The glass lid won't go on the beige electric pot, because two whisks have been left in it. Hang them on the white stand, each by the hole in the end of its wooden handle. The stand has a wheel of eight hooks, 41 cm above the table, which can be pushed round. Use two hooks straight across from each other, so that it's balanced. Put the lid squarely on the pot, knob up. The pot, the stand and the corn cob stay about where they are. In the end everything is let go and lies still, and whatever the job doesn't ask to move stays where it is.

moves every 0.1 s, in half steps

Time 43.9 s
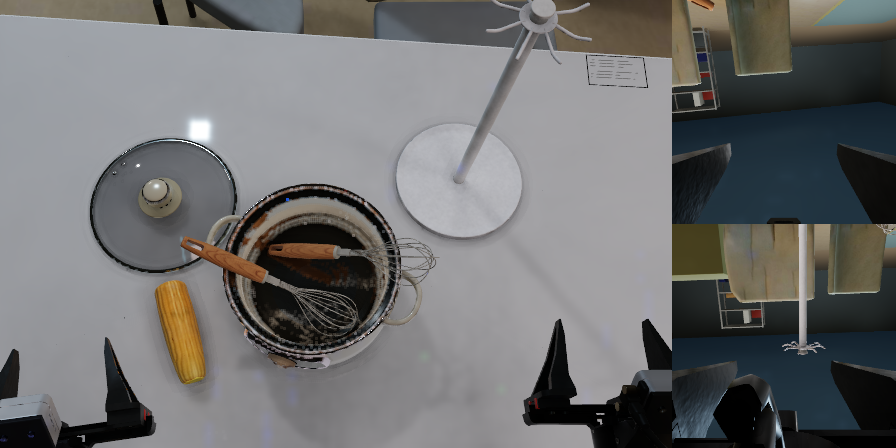C569 R564645281500509600400497500084 L433648275486509599401494487084

L504504504496500494464
L508506510492498490464
L511506517487496481478
L513504521487494475495
L515508525483492471500
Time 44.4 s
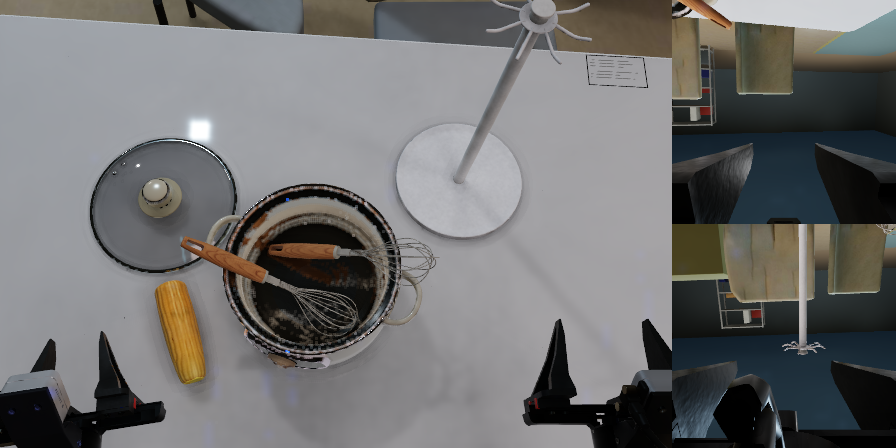C569 R564645281500509600400497500084 L436652278487523596401503486049

L517510527481492469500
L519510529479490467500
L519512529479488467500
L519518529477484469500
L519522529475484471500
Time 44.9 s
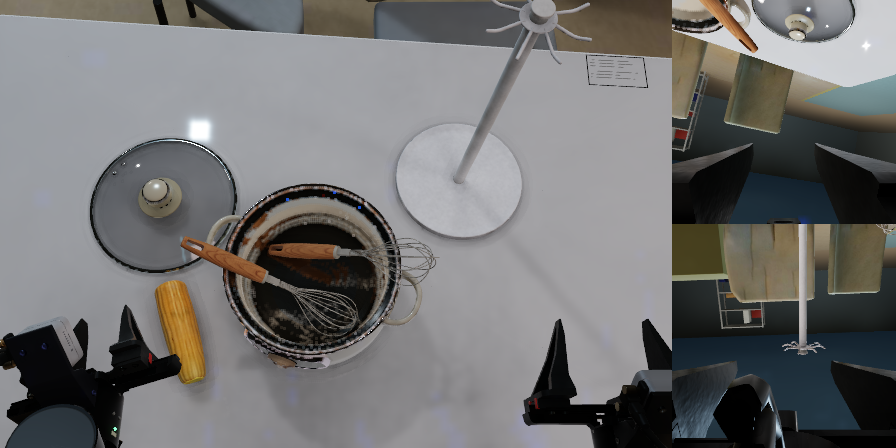C569 R564645281500509600400497500084 L440656284487544589406523475048

L521522529473482473500
L521524529473480473500
L519526527471478475500
L519528527471476477500
L521528527471474481500
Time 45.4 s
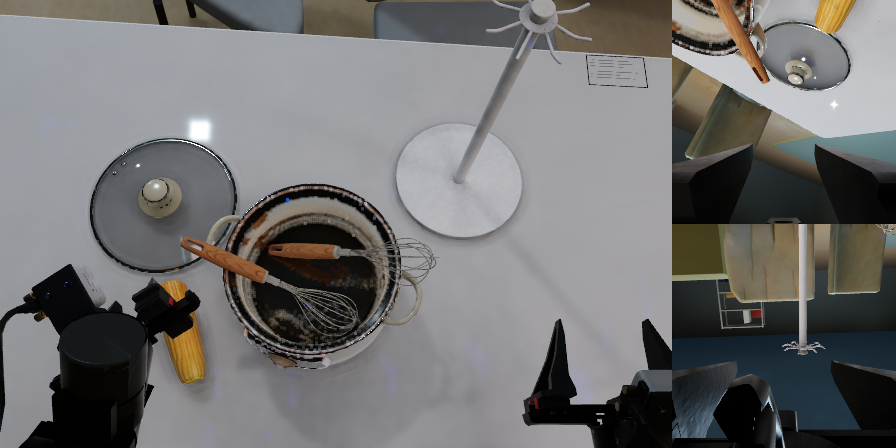C569 R564645281500509600400497500084 L446662292486566573417532455048

L519528527471474483500
L519530527471472485500
L519532527471470487500
L519534527470470491500
L517534527470468493500
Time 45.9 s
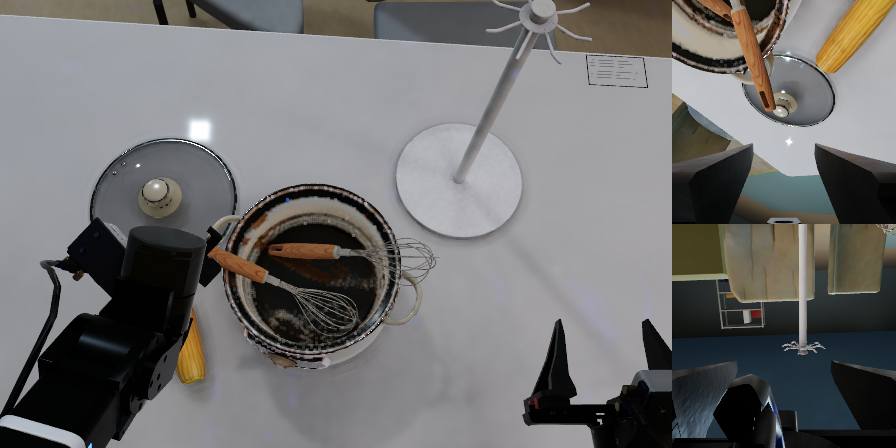C569 R564645281500509600400497500084 L452668300482583553432528432048

L517536525470466497500
L517536523468466501500
L515538523470466505500
L513540523470466509500
L511542523471466513500
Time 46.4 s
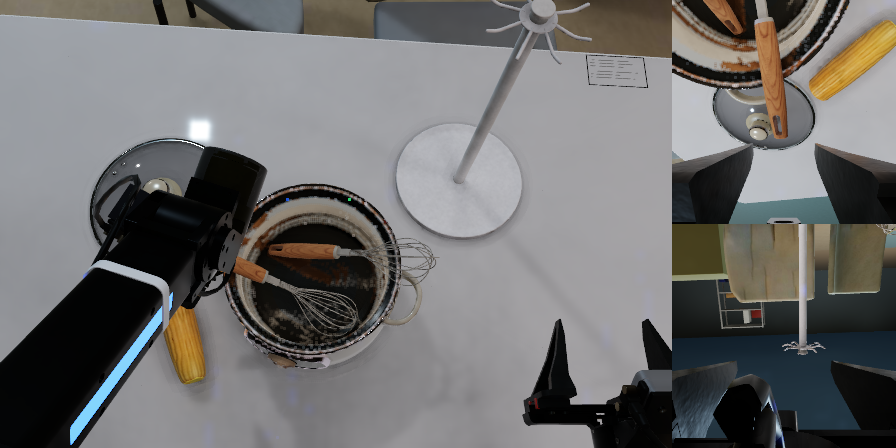C569 R564645281500509600400497500084 L458676308472592528452512413048

L509540518473468515500
L502530506481476513500
L496526500485484513500
L494526502487488513500
L494528504489490512500
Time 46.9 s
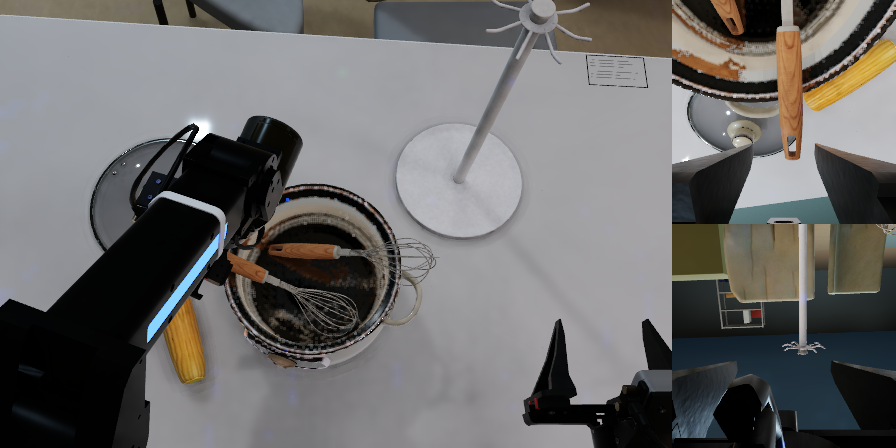C569 R564645281500509600400497500084 L460682313464592513465500406048

L492524500491490512500
L494520500492492510500
L494518500492494510500
L494518498492494510500
L494520498492494510500
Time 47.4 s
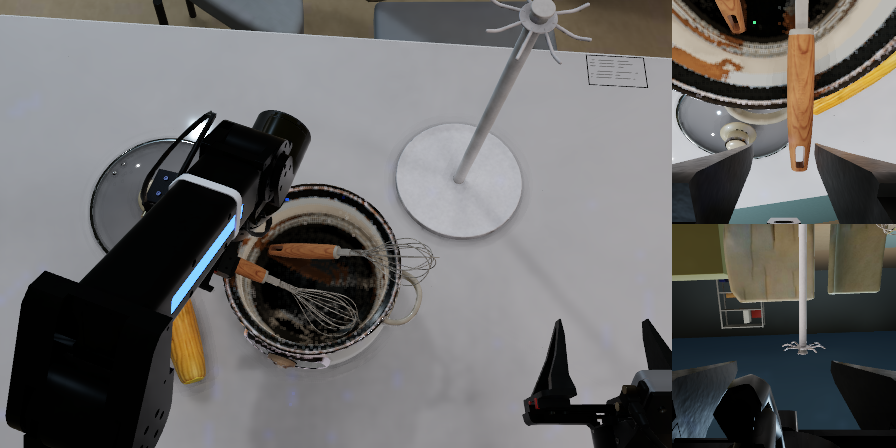C569 R564645281500509600400497500084 L460685315460591508470496405048

L494518496492496510500
L492512494494498508500
L490506492496498508500
L492506492496500508500
L492506492496500506500
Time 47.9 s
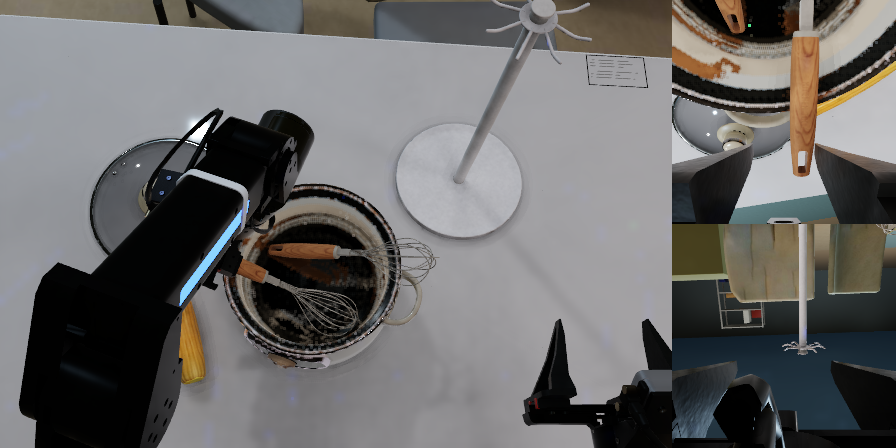C569 R564645281500509600400497500084 L460686315459591506472494404048

L492506492496500506500
L494506494
L496504496
hold
hold
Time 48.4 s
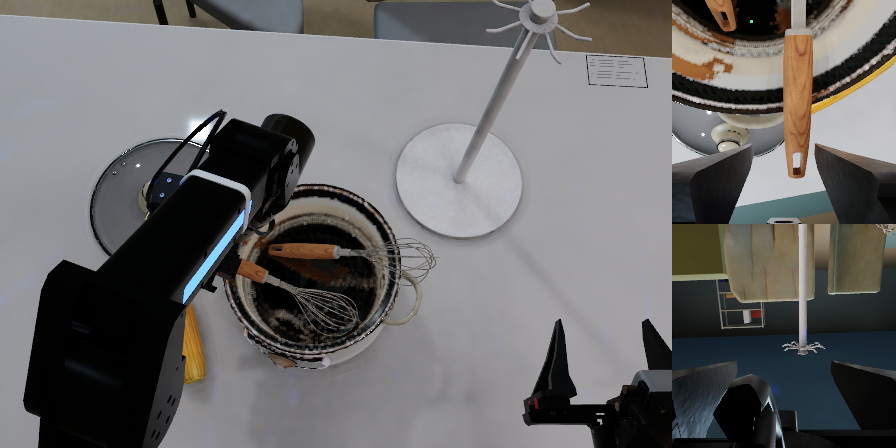C569 R564645281500509600400497500084 L459687314457590505472492404048

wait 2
L494506500
L488514499
L486522499
L484524501
L484522503
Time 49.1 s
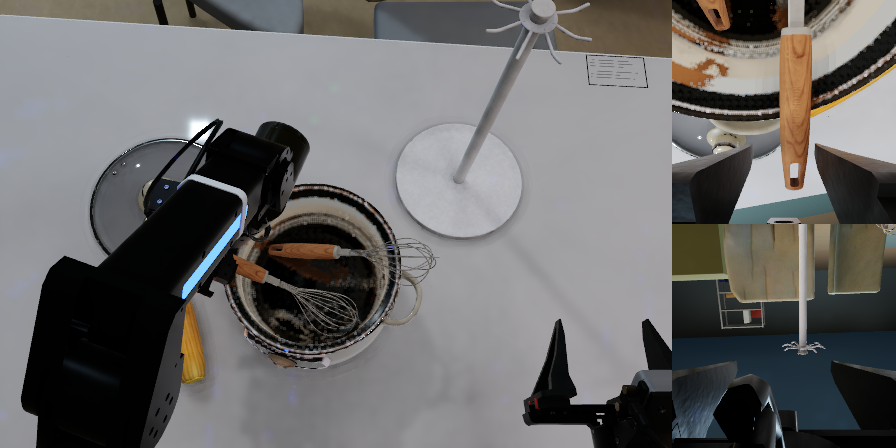C569 R564645281500509600400497500084 L457691314457590505472492404048

L486520503
L490518504
L494512502
L494510502
L492512502
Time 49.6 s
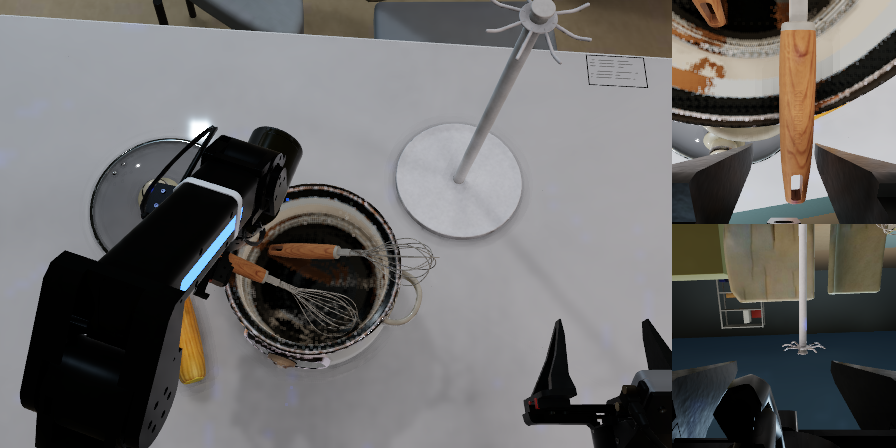C569 R564645281500509600400497500084 L456694314457590505472492404048

L490516502
L492516502
L496508502
L496504502
hold
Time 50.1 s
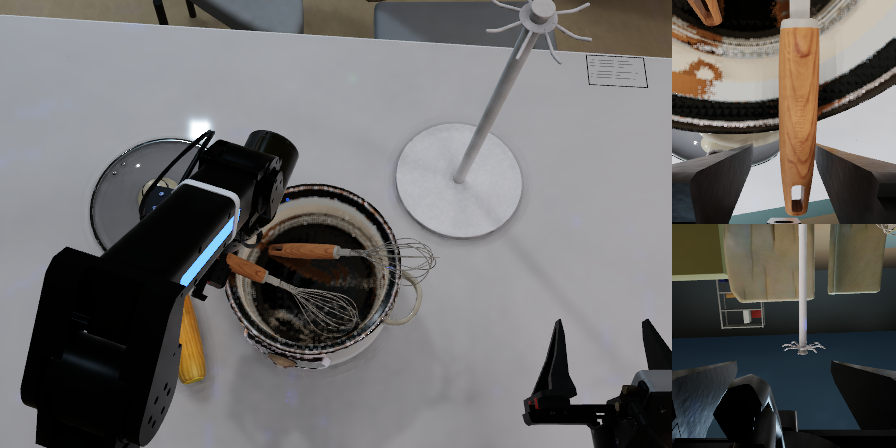C569 R564645281500509600400497500084 L455696314457590505472492404048

hold
hold
hold
hold
hold
L500500500500500500460
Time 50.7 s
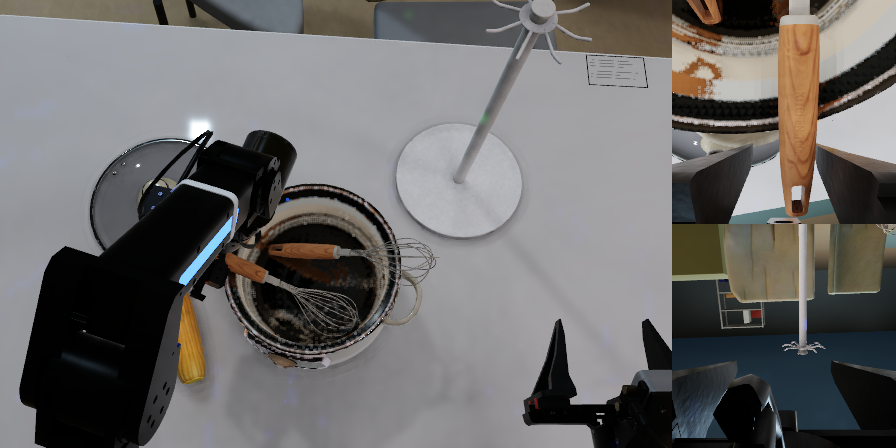C569 R564645281500509600400497500084 L454696314457590505472492404041

L500500500500500500460
L500500500500500500466
L500500500500500500483
L500500500500500500483
L500500500500500500483
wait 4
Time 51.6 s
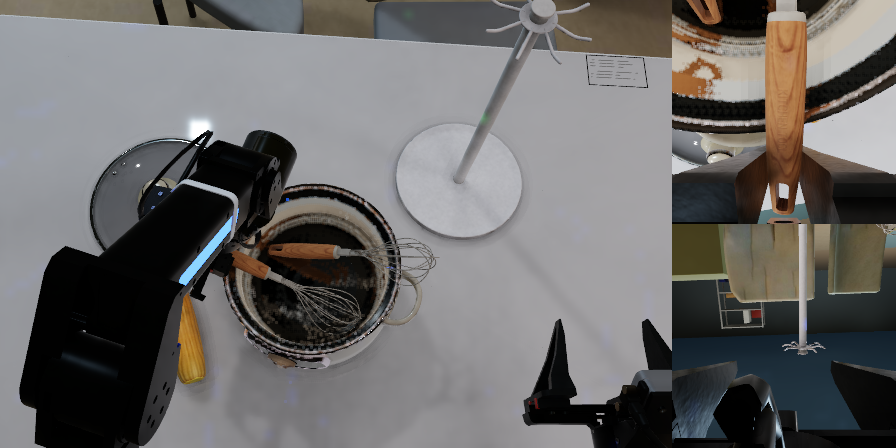C569 R564645281500509600400497500084 L454696314457590505472492404017

R500500500500500500460 L500486500
R500500500500500500460 L500472502
R500500500500500500460 L498448504
R500500500500500500467 L500430508
R500500500500500500479 L500420508504506500490
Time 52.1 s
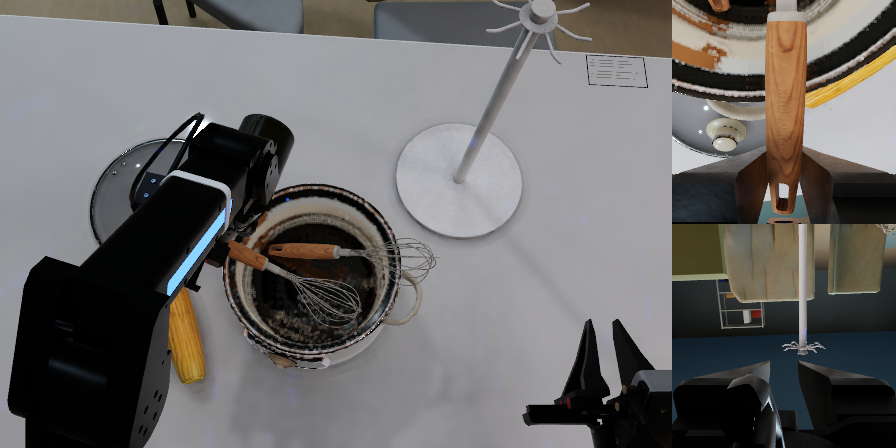C569 R564645281500509600400497500022 L454687315457590506471492404017

R500500500500500500492 L502418504506510502490
L502432504506510502490
L506432508512518503490
L508426510518528503490
L507440512516524503490
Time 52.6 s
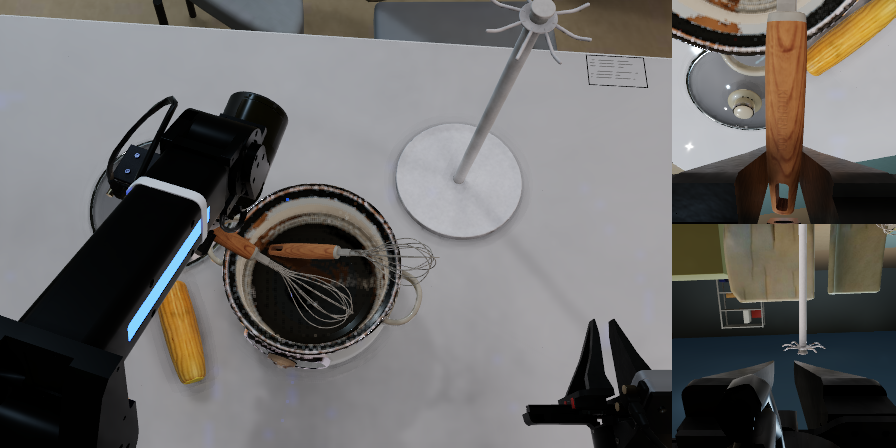C569 R564645281500509600400497500017 L454671316457588518460499408017

L511446517518526503490
L513448513520530505490
R502496508498498498500 L515436517526536505490
R503494516496496496500 L519432523530538503490
R505484528494490494500 L521436525528538503490
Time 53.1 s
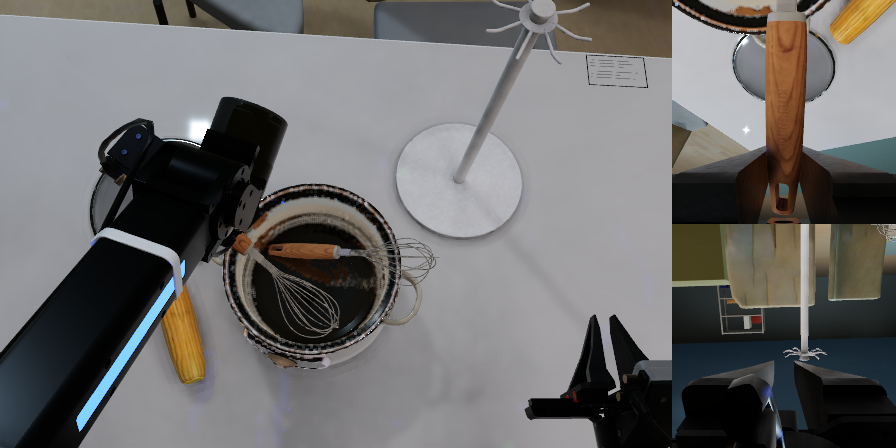C569 R565646282499513599400497500017 L456659319462582542438511422017

R504476534494488492500 L523436525528538503490
R504470542494484490500 L527436525528538503490
R504472548495482488500 L531436525528540501490
R506472550495482488500 L537438526528540501490
R506472552492482490500 L541438526528540499490
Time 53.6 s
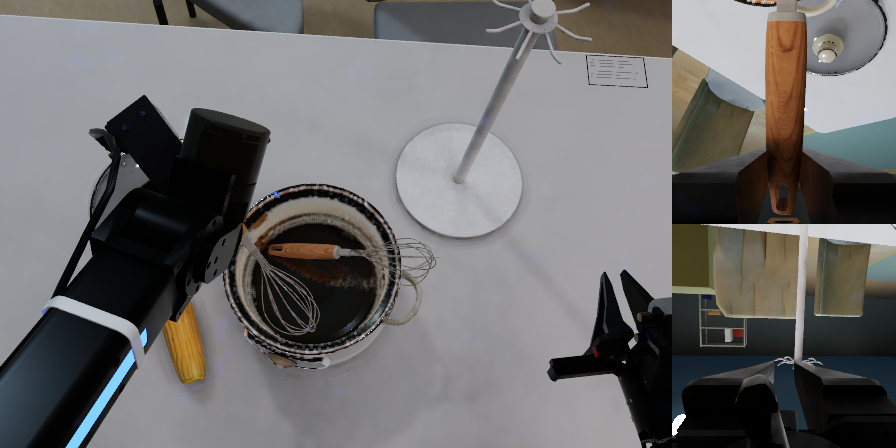C569 R567642293490522597401503489017 L461647322474571565419521445017

R506472552492482490500 L545438528528542499490
R506476552490480490500 L549436528528542499490
R508482552490480492500 L553438528530542499490
R506484554488480493500 L557440529530542497490
R506484554488480493500 L561442529530542497490
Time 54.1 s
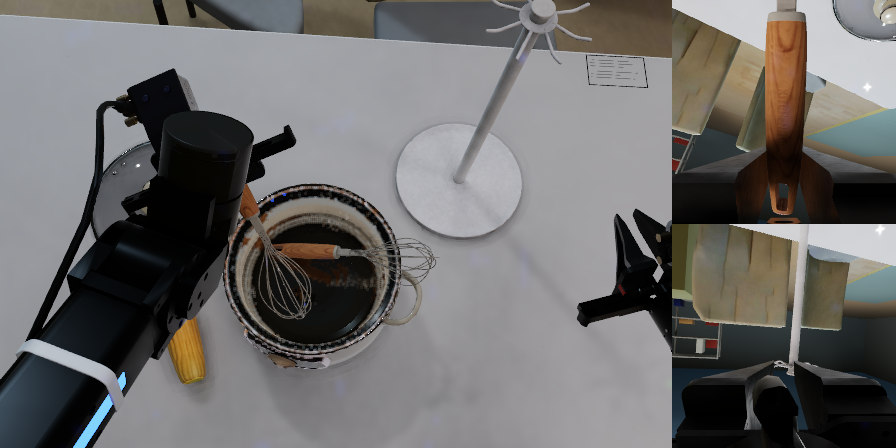C569 R570636306479530593403508476017 L470637328496558581407527476017

R506482552490480494500 L563444529530542497490
R506486552490480496500 L565446527528542497490
R506486552490480498500 L569448527528544497490
R506486552490480498500 L571454527528544497490
R504486552490480500500 L573460525528544497490
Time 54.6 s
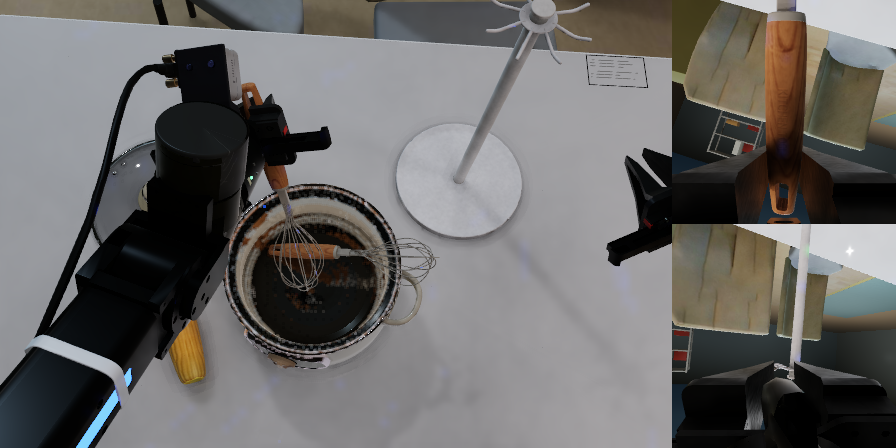C569 R573632320467538587408508462017 L483631333522544587405529510017

R504488552490480500500 L573464523528544495490
R504490552492480502500 L575464523528544495490
R502492552492480502500 L575466523528546495490
R502492552492480504500 L573464521530546495490
R502492552492482504500 L573466519530546495490
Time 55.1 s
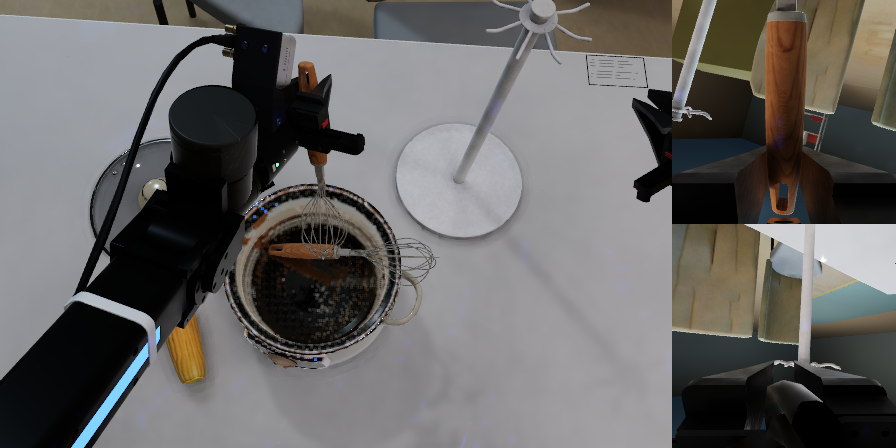C569 R574628333456542579414506449017 L498629339550530581414526543017

R500492552494482506500 L573470517528546495490
R498496554494482508500 L573474515528546495490
R496498554494480508500 L571476515526544495490
R488504554494482508500 L569478513526546493490
R480508553496482510500 L570480511526546493490
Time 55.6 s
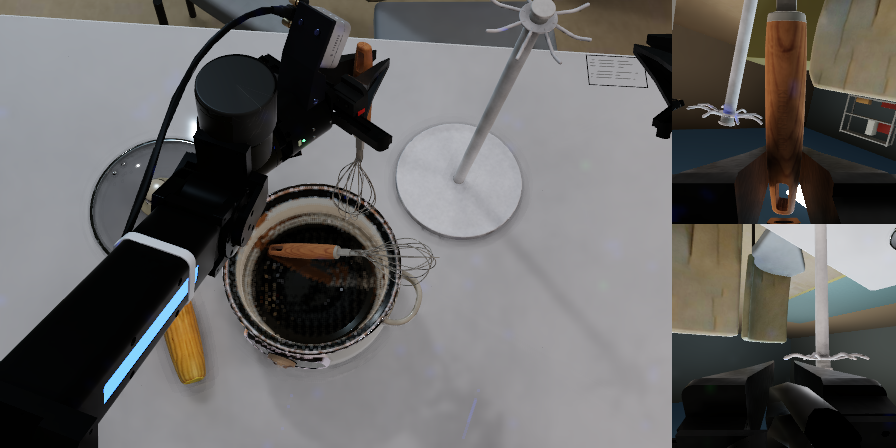C569 R575625347445542572420501439017 L513629344574517565433520571017

R483510531496488508500 L568486509526546495490
R490510510498492504500 L568488507524546495490
R494504500 L572490507524546495490
R496504500 L572494505522544497490
R496506500 L550494498516532497490
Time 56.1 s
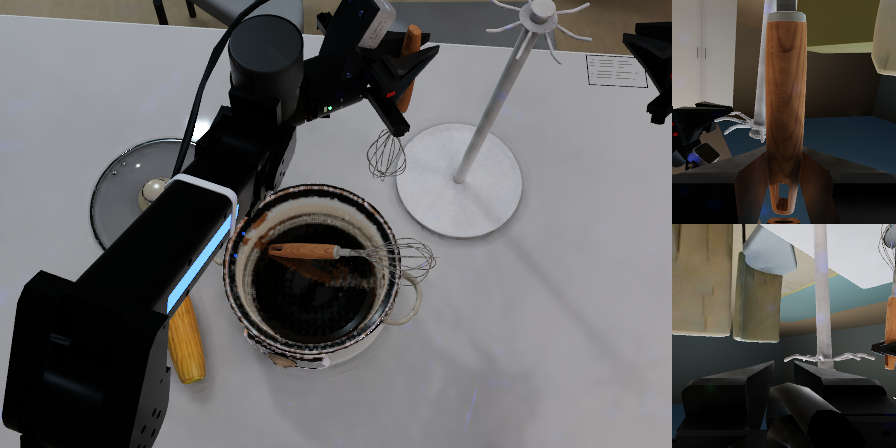C569 R573626350442542570423499437017 L527631349590508542457511590017

R496506500 L544494496512524499490
R498506502 L542492498510520498490
R498504502 L538496498510518498490
L532498495508516498490
L526496495506514498490
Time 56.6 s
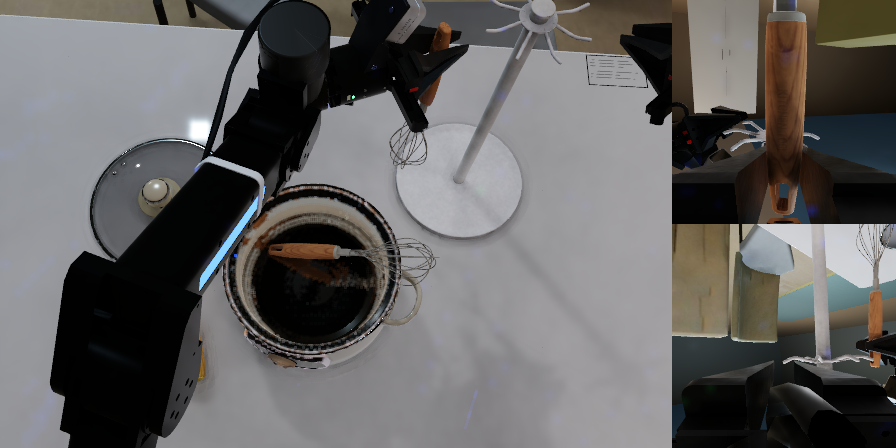C569 R573627350441542569423498436017 L535632351594506532467507594017

L524494495506512498490
L522494495506512498490
L520496495506512498490
L520496495506512498490
L518496493504510498490
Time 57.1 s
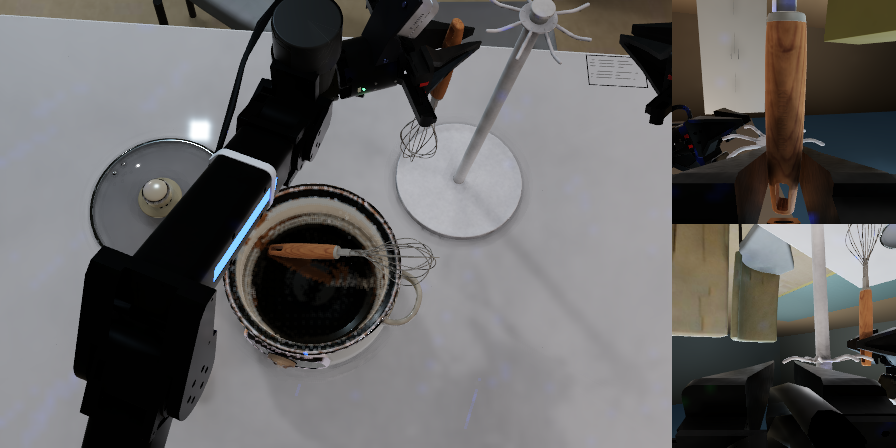C569 R573627350441542569423498436017 L538632352596504528471505596017

L512494491504508498490
L510494490504508498490
L508492490504508498490
L506492490504506498490
L504492490504506498490
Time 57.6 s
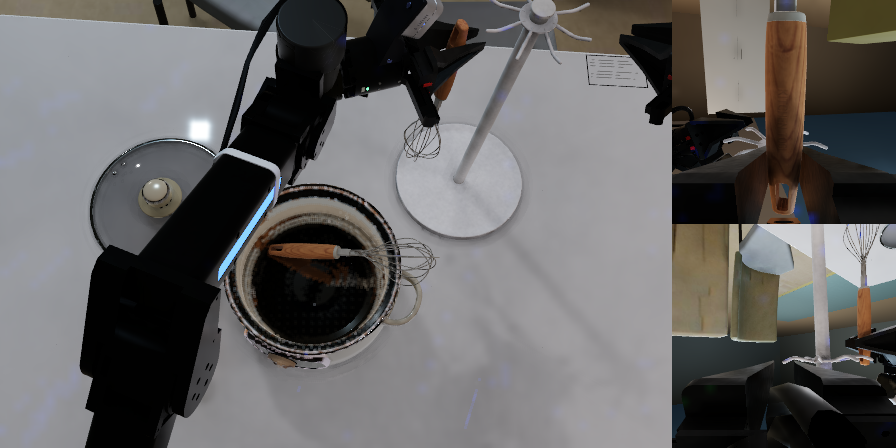C569 R573627350441542569423498436017 L539632352596504527473505596017

L504492490504506498490
L504494492
L502496496
hold
hold
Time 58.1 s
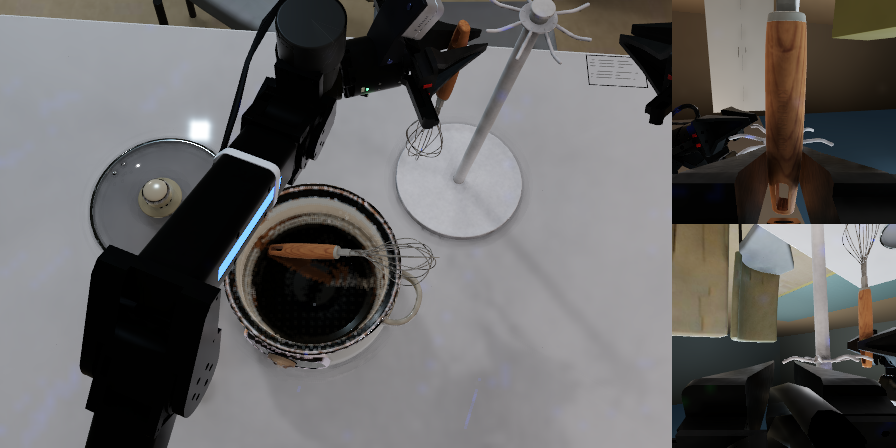C569 R573627350441542569423498436017 L539632351597503525475504597017

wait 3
L506498498
L512496497
L516498499
L516500501
L512504505
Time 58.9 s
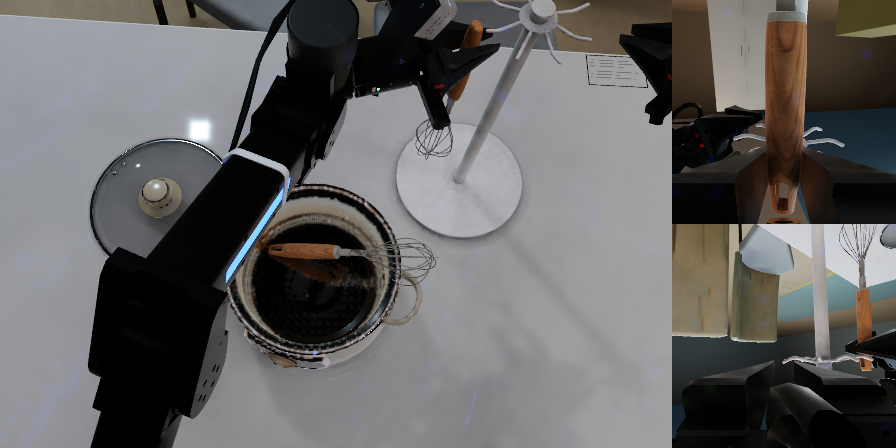C569 R573627350441542569423498436017 L543631350597502524476503597017

L510502504
L504502504
L500502504
L500504502
L500504502
L498504504
L498502504
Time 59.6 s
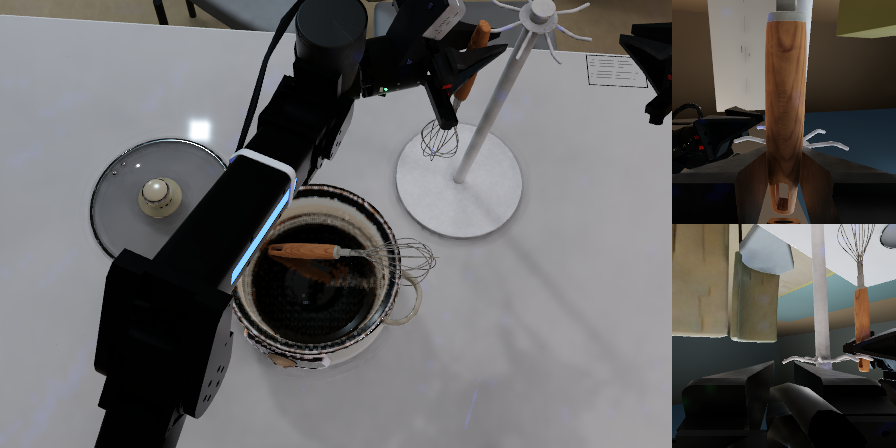C569 R573627350441542569423498436017 L544630350597503524476503597017

hold
hold
hold
hold
L500500502
L500500504
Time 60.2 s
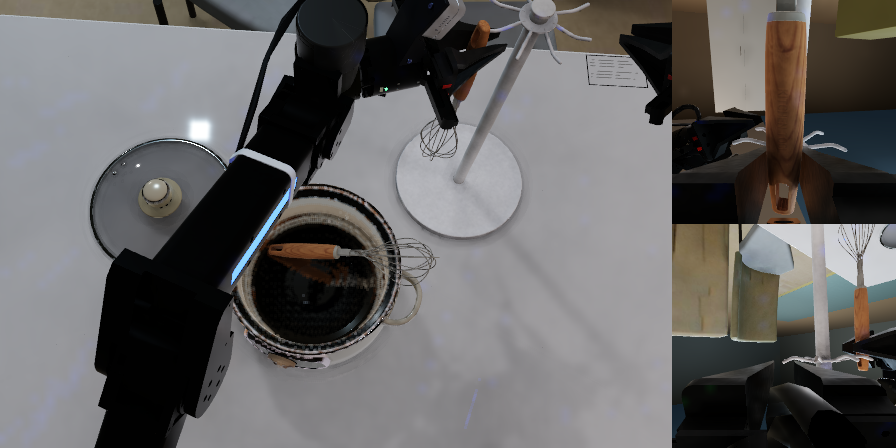C569 R573627350441542569423498436017 L544631351597503524476504597017

L500500506
L502500506
L504500504
L506500502
L508500500
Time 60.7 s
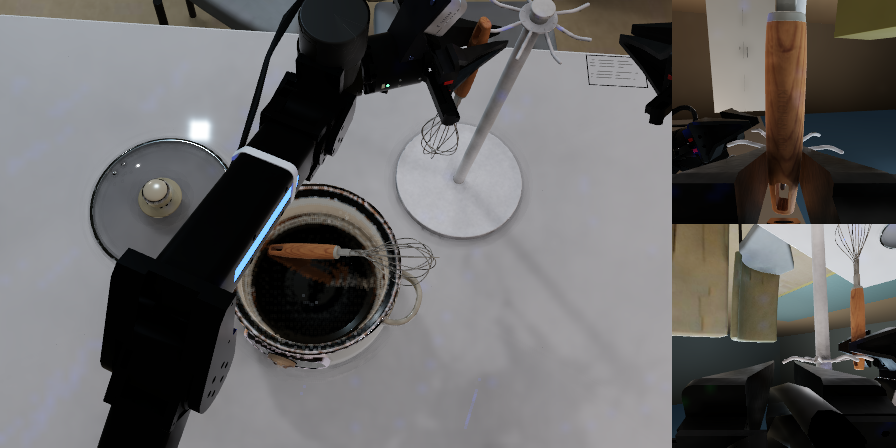C569 R573627350441542569423498436017 L545631352597503524475504597017

L508500500
L510502500
L512504501
L512504501
L512506503
